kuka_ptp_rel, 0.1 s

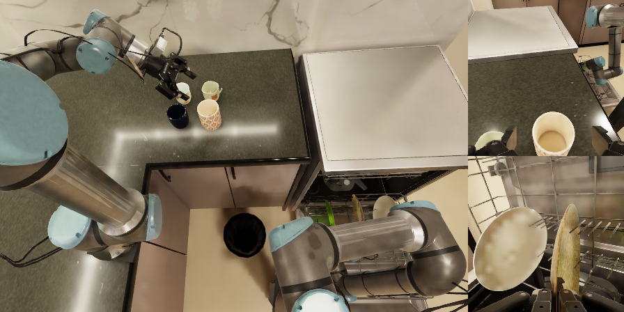R joints 20 20 97 -248 -68 -70, 435 -586 417, 63 -34 -70, -13 84 -53, 7. L joints -73 -93 -117 -76 48 -67, 502 205 1045, 11 -69 -72, -99 -16 0, 88. Camera 33 -155 1662, 40 21 -89, 33 -94 -7

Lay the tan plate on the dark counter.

R: PTP_REL {A1 0.08, A2 0.10, A3 -0.07, A4 -0.24, A5 -0.09, A6 0.03}
R: GRIP(0.0)
